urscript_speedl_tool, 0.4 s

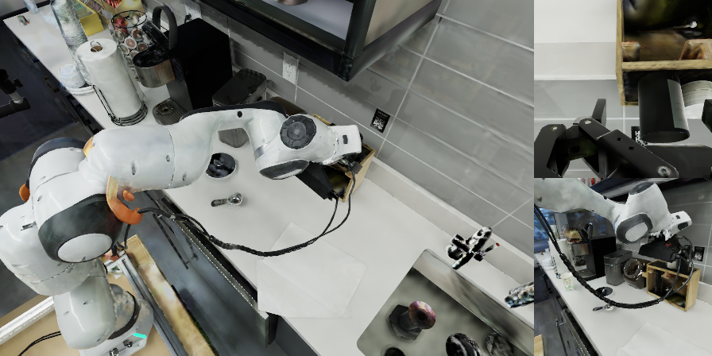R 219 681 562, 47 76 44, -68 0 73, 88. Camera 956, 0 81 58, 100 0 0

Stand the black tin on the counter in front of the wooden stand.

speedl(in_tool([-0.016, 0.033, -0.002, 0.00, 0.00, 0.00]), a=5)
rq_move(0)
